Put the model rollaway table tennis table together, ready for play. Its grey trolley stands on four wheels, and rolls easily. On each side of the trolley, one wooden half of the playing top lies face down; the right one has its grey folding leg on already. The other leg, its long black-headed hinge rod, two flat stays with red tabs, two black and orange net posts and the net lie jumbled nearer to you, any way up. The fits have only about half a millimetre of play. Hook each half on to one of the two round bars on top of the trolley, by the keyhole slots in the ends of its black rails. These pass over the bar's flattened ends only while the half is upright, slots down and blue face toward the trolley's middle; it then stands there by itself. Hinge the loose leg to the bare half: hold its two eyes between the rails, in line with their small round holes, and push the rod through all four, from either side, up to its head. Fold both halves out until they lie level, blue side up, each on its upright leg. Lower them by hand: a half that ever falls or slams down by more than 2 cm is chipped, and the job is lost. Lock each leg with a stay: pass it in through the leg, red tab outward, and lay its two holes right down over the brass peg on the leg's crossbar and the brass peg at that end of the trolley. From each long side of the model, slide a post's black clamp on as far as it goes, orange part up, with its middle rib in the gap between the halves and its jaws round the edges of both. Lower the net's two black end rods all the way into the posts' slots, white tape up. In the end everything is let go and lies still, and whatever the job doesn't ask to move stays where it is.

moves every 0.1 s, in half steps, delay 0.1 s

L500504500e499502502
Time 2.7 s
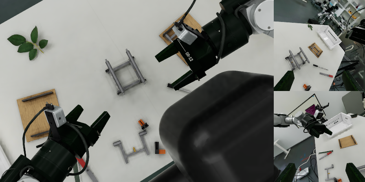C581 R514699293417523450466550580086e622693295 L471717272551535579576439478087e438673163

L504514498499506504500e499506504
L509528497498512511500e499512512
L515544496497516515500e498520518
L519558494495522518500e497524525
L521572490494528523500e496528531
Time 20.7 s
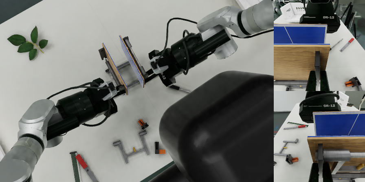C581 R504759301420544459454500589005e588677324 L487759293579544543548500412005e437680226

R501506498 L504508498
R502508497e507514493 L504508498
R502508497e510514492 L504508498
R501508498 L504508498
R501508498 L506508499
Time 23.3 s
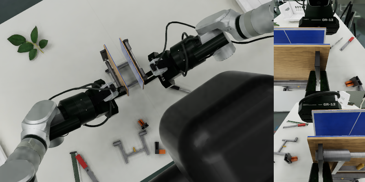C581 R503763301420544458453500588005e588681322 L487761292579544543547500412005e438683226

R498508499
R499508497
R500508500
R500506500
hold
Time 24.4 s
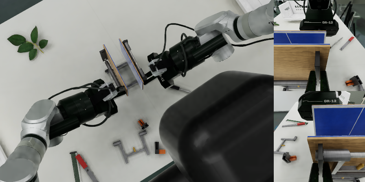C581 R503765301420544458453500588005e586683321 L487762292579544542547500412005e439684227

R503508499 L504508498
R502508501 L504508498
R500508500 L504506498
R500506500 L503506499
R500504500 L504508498
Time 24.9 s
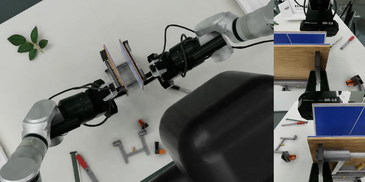C581 R503767301420544458453499588005e586685320 L487763292579544542547499412005e440685227

R501504498 L504508498
L501506498
L503506499
L503506499
L503504499
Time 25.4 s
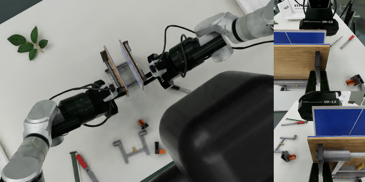C581 R503767301420544458453499588005e586685320 L487765292579544542547499412005e441686227

hold
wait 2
L503504499
L501506498
L500506500
L500506500
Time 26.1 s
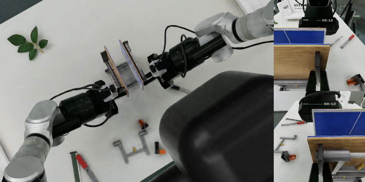C581 R503767301420544458453500588005e586685320 L487766292580544542547499412005e442687228

L502508501
L501508498
L501506498
L500506500
L502506501
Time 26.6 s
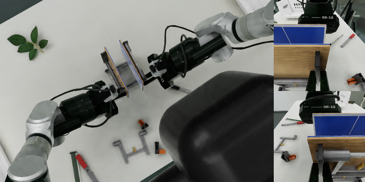C581 R503767301420544458453500588005e586685320 L487767292580544542547499412005e443688228

L502504501
hold
hold
hold
R497500501502502494496 L502502501497500505496
R497502501504502491496 L502502501493500510496
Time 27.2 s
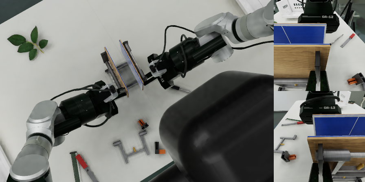C581 R503767301421544458453500589005e586685320 L487768292580544542546500411005e444688228

R497500498504500491496 L502502501495500511496
R498500499504500491496 L503502499496500509496
R498500499503500495514 L501502498497500505520
R500500500501500498507 L501502498499500502520
L498500499500500500515
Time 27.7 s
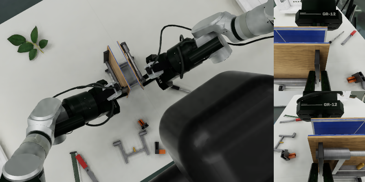C581 R503768300423550460454500589010e585682322 L488768292577550540547499411015e441685229

hold
hold
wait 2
R505494506 L491494496
R513488509 L484488491
R519482511 L480482491
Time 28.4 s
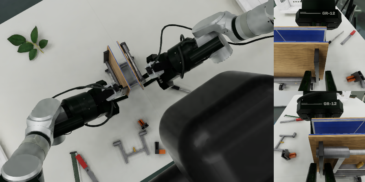C581 R503767301423550460454500589012e586681322 L487767292577550540547499412023e440684228

R519480511 L482480490
R519478511 L482480490
R518480510 L482482490
R518480510 L482480490
R518478510e527486504 L482480490
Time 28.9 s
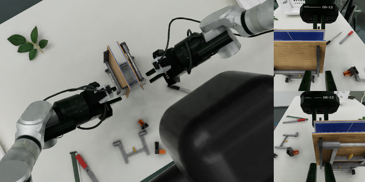C581 R508762303423551460454500589012e590677324 L482762289577550540547500412023e436680226

R512486508e522492500 L489486495
R503494507 L495496497
R502500501
hold
hold
R503500502510494500519 L504502491494498501493
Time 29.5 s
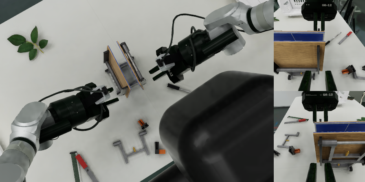C581 R510760304424551460454500589012e593675324 L480760289577550540547500412023e434677224

R508500503518486498519 L509504484492498502493
R511500505524482497511 L515504479491498503495
R514502505527480496500 L516504477489496502500
R511500502518486498500 L512500482492498502500
R508500503517486497500 L511502483492496502500
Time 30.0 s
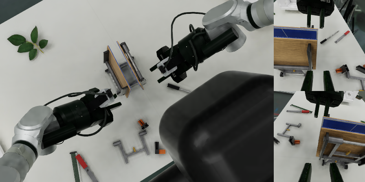C581 R512760305430559460443487581030e592671326 L483761284575554538549493413017e432675223

R511504502522480496500 L514504480489496502500e491496484
R506502502518484498500 L512504482490496500500e494500484
R506502502518484498500 L512500486492494502500
R511506502522480496500 L514502480489494502500
R506502502517484497500e495490504 L512502482490498500500
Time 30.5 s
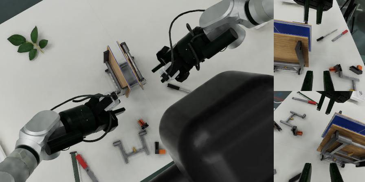C581 R515761305437567461431476568030e590666328 L486762280572559536553486416017e431673221

R504502501517482497500e493490503 L512504482489496502500
R506504502519478496500 L514506480487494505500
R506504502517484497500 L512504482489496502500
R504504501517482497500 L511504483489494502500e497498493
R508506498518476495500 L512506479485492504500e496494495
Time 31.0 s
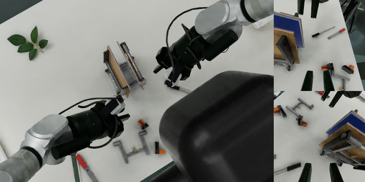C581 R517763305446575463421469552030e586662329 L489763275570564532557479420017e430671221

R504502501514480497500 L513502485491494503500
R504504501514480497500 L513502485489494502500
R507508500518476495500 L514506480485492504500
R504504498514482497500 L511504483488494504500
R504504498512480496500 L514504483489494502500
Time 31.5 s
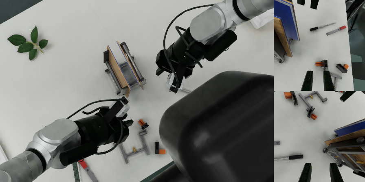C581 R518764305455582465411466531030e581659330 L492765270565570529563472427017e429668222

R508508498516474494500 L516506480485492504500
R503504499512480496500 L517504482486494503500
R502504497509480497500 L516504484486494503500
R507508497513474495500 L516506480484490506500
R504506501512478496500 L517504482487494505500
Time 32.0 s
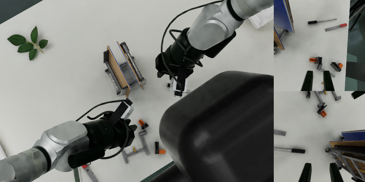C581 R520766305465588467406467510030e578658330 L494766265561576524569465437017e430666227

R504506498511478495500 L517504482487490505500
R507508497512474493500 L518508481482490502500
R503504499507482497500 L515504486488492507500
R502502501504492498500 L512502489493494507500
R503506499508484496500 L515504486489490509500
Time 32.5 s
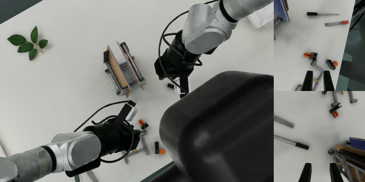C581 R521767305474592469405470490030e574658330 L497768262557580520574460446017e431667227

R506510499512472493500e495516497 L520508478482486512500e495546448
R503508499508478496500e507520497 L516508484485484511500e495550443
R502508497506480495500 L512510489484478513500e501550452
R506510499509472494500 L517508485480476511500
R501506498508478496500 L518504488485486504500
